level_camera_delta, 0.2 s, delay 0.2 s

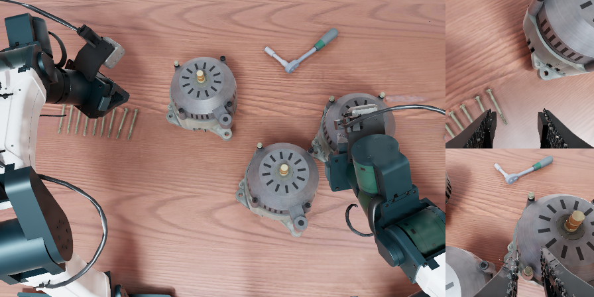R 156 731 286, -12 59 80, 99 0 16, 18. L -249 759 401, 46 83 32, 75 -17 -64, 29. Camera 921, -6 93 35, 100 7 0

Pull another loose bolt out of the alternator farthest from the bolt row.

R500500500500500500500 L564468496510522492501
